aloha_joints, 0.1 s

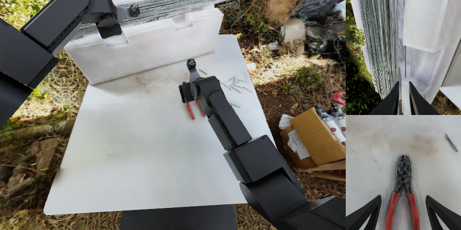R joints -20 1 26 -83 -6 -8 66, 613 -49 49, 56 15 -81, 30 -95 3, 67. L joints 61 -28 -52 69 10 -33 -70, 760 252 229, 64 29 -71, -65 -29 -71, 15. Torso joints 100. Base. Camera 219 25 546, 50 0 -87, 0 -100 0
[1.067, -0.487, -0.904, 1.198, 0.175, -0.580, -1.224, 0.15, -0.343, 0.011, 0.447, -1.452, -0.101, -0.136, 1.146, 0.67, 0.100, 0.000, 0.000, 0.000]

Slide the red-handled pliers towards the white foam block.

[1.067, -0.483, -0.905, 1.196, 0.174, -0.581, -1.224, 0.14, -0.341, 0.013, 0.447, -1.451, -0.102, -0.136, 1.145, 0.67, 0.100, 0.000, 0.000, 0.000]
